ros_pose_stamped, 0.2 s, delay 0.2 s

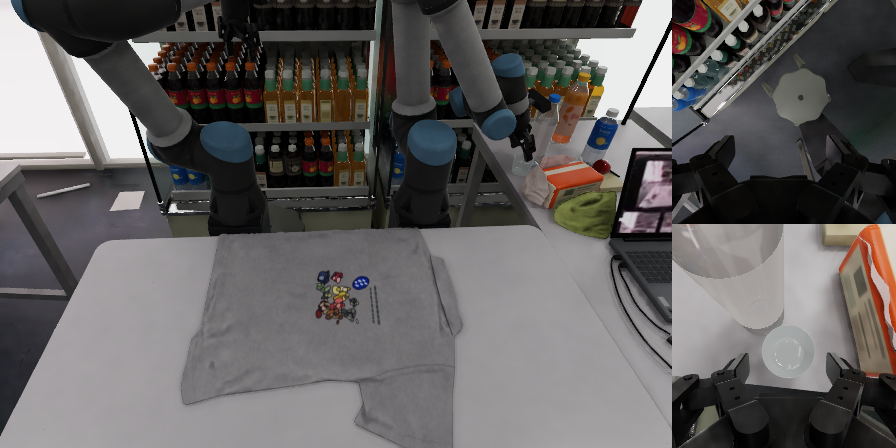R 175 -572 81, 6 -42 -91, -99 -15 1, 72. L 322 250 304, -4 0 -100, -65 -76 3, 85. Camera -923 15 738, 76 -3 -65, -2 -100 1
right_pose: {position: {x: 0.1748, y: -0.5721, z: 0.0813}, orientation: {x: 0.742, y: -0.634, z: 0.161, w: 0.143}}
right_gripper: {position: 0.0719}
left_pose: {position: {x: 0.3218, y: 0.2497, z: 0.3037}, orientation: {x: 0.938, y: -0.345, z: -0.017, w: 0.007}}
left_gripper: {position: 0.0850}

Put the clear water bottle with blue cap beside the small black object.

right_pose: {position: {x: 0.1741, y: -0.5675, z: 0.1039}, orientation: {x: 0.742, y: -0.634, z: 0.163, w: 0.144}}
right_gripper: {position: 0.0847}
